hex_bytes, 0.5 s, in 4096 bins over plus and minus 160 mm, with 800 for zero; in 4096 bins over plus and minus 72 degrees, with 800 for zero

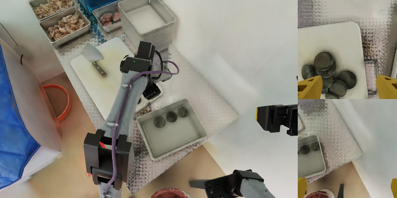R 336 392 163, -1 76 65, 100 -5 7, 93. L 2 607 354, 17 94 31, 50 19 -85, 58. Camera 750, 0 90 44, 100 0 0

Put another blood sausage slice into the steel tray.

80080080080080080000037155A6CC73E8D17545EB
